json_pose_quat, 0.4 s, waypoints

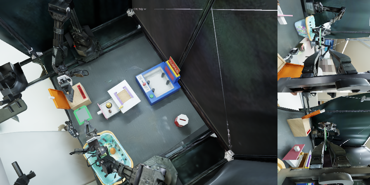R -188 -39 221, -1 100 1, -1 -1 100, 5. L -207 99 243, -6 -100 -3, 8 -3 100, 30. Camera -33 -301 1193, 15 26 -95, 86 -50 0
{"right": {"position": [-0.188, -0.039, 0.221], "rotation": [0.000, -0.007, 0.705, 0.709], "gripper": 0.005}, "left": {"position": [-0.207, 0.099, 0.243], "rotation": [0.695, 0.717, 0.006, -0.050], "gripper": 0.030}}

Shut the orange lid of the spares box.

{"right": {"position": [-0.111, -0.071, 0.226], "rotation": [-0.034, 0.034, 0.701, 0.712], "gripper": 0.000}, "left": {"position": [-0.223, 0.115, 0.257], "rotation": [0.576, 0.781, 0.003, -0.244], "gripper": 0.031}}
